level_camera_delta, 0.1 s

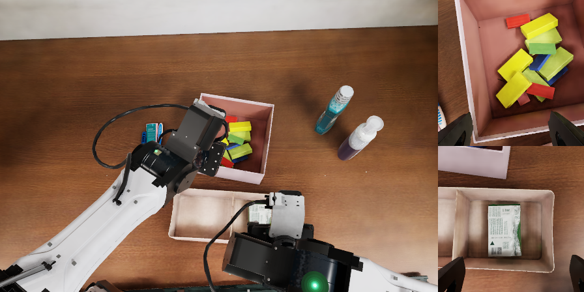R 107 632 81, 4 87 49, 100 -3 -4, 75. L -38 642 257, 15 85 51, 93 4 -36, 58. Camera 794, -1 93 37, 100 1 0

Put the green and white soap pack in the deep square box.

R483496491494501503499 L520490509496504498499
